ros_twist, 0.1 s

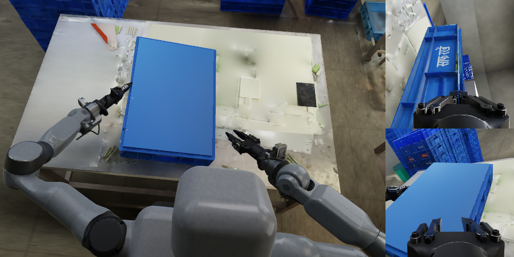R 421 -112 278, 66 59 -46, 47 -81 -36, 40. L 667 336 176, 81 -56 -17, 2 -26 96, 4. Camera -34 6 1282, 42 3 -91, 9 -100 1

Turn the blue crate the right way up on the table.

right_twist: {linear: {x: 0.018, y: 0.056, z: 0.050}, angular: {x: 0.05, y: 0.02, z: -0.05}}
right_gripper: {position: 0.038}
left_twist: {linear: {x: 0.033, y: 0.031, z: 0.121}, angular: {x: 0.27, y: 0.02, z: -0.01}}
left_gripper: {position: 0.000}
